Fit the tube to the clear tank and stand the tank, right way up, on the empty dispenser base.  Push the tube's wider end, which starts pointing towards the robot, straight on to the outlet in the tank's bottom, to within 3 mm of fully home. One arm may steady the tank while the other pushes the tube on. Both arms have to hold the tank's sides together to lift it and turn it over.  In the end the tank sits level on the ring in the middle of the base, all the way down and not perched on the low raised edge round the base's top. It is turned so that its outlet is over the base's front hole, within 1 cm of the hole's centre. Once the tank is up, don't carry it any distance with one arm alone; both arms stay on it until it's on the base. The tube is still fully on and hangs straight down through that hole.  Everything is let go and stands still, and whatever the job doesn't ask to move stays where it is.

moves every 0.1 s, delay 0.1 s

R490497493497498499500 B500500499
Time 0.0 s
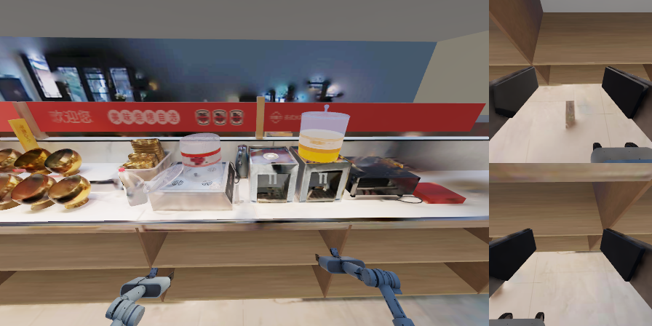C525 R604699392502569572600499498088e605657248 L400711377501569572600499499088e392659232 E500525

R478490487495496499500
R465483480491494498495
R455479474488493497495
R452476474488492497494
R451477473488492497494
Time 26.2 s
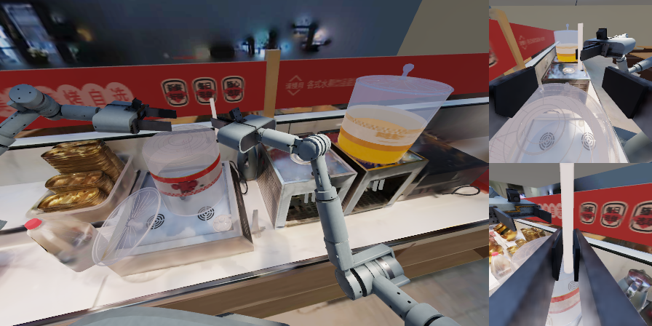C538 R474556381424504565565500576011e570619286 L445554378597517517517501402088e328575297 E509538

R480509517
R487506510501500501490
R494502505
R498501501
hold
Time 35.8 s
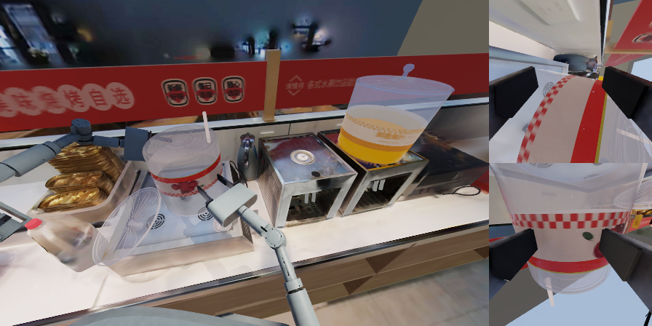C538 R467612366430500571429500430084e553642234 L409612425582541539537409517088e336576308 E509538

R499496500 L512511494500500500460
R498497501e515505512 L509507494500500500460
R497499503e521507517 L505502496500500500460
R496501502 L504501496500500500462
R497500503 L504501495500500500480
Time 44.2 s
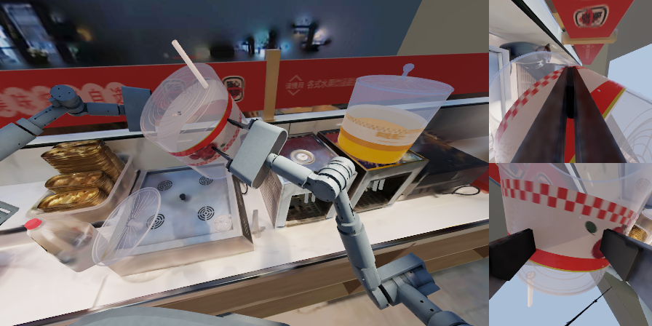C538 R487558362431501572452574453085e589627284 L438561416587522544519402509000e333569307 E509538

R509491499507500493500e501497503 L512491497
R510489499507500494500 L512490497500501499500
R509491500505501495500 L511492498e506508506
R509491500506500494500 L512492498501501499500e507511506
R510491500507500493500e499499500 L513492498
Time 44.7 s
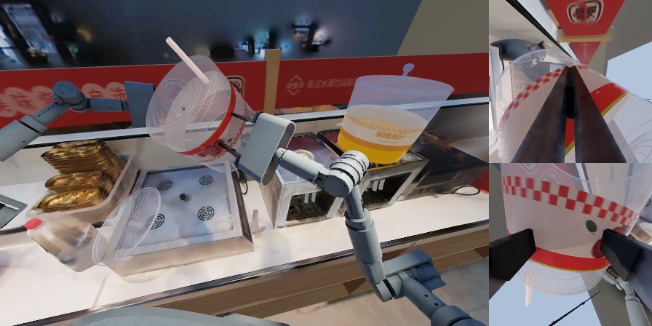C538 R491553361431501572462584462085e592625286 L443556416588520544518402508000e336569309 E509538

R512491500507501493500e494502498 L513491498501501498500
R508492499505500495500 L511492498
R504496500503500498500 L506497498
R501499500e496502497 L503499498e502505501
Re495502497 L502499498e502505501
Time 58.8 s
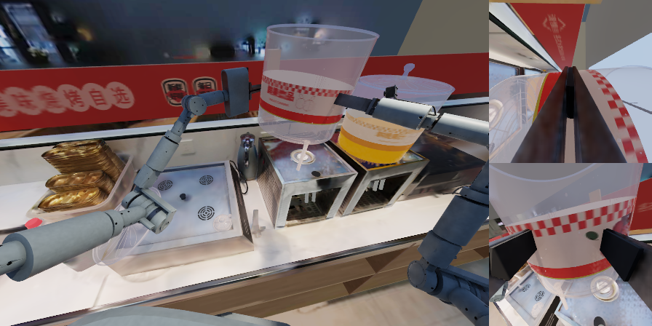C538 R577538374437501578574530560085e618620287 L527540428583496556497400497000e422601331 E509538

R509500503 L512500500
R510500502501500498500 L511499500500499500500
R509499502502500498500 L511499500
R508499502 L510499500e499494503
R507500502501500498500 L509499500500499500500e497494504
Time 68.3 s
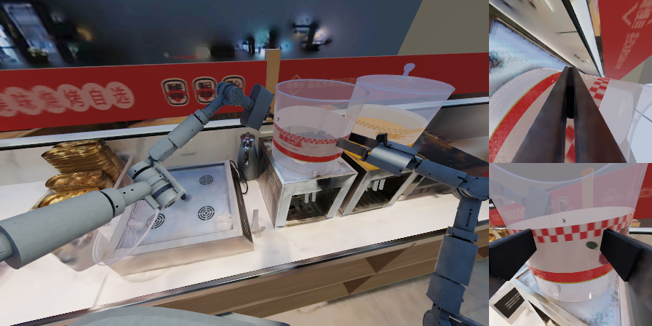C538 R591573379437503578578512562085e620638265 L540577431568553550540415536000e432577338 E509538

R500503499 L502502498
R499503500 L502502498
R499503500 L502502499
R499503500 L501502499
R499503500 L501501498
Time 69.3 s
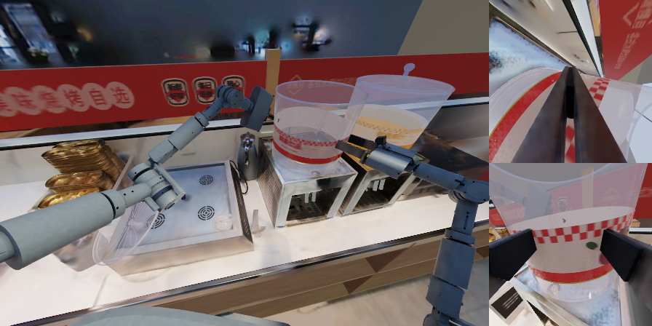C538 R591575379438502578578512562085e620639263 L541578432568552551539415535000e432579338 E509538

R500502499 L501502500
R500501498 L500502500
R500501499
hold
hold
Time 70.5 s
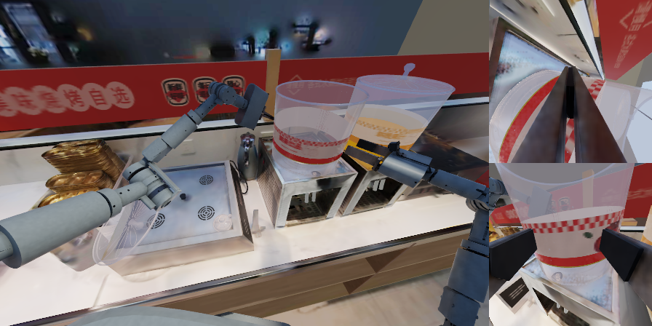C538 R597575370437502577577511563085e624640257 L534575431569552550540415534000e427579338 E509538

R518496479 L480483491e492507500
R515497484 L483487493e497507498
R510498490 L489491494
R507499493 L494494496
R503499497 L497498499
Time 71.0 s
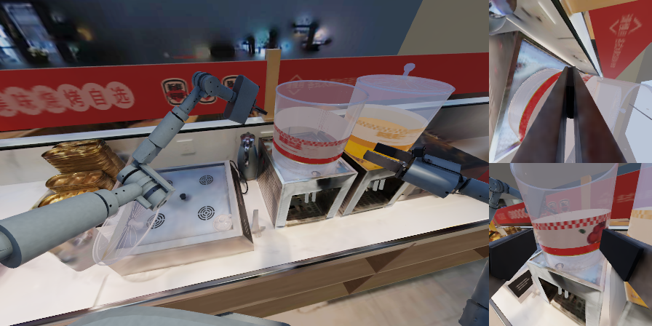C538 R605573360437502578577511563085e629641252 L525568427569552550540415534000e422581339 E509538

hold
hold
hold
hold
hold
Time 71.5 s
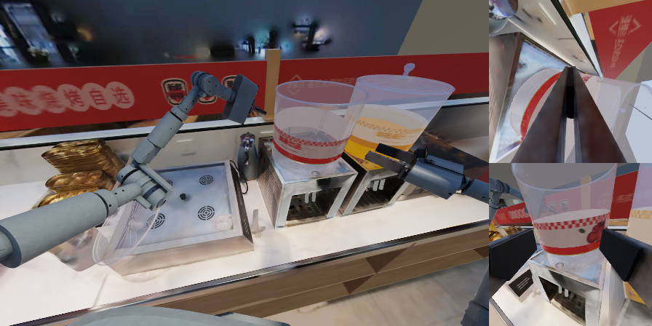C538 R605573360437502578577511562085e629641252 L525568427569552550540415534000e422581339 E509538

hold
hold
hold
hold
hold
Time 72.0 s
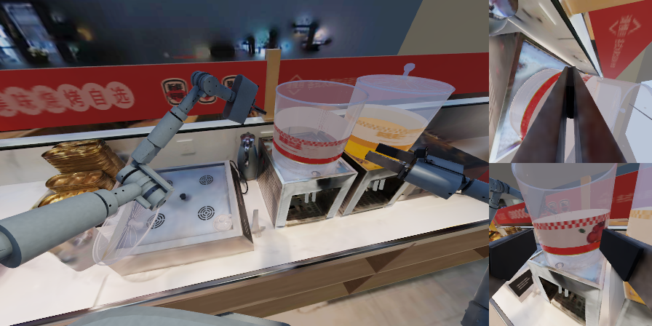C538 R605573360437502578577511562085e629641252 L525568427569552550540415534000e422581339 E509538

hold
hold
hold
hold
hold
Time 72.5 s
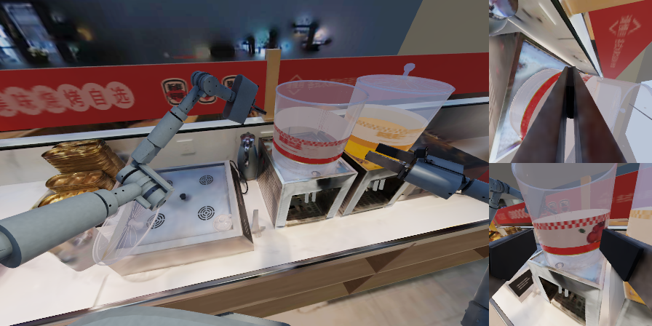C538 R605573360437502578577511562085e629641252 L525568427569552550539415534000e422581339 E509538

done
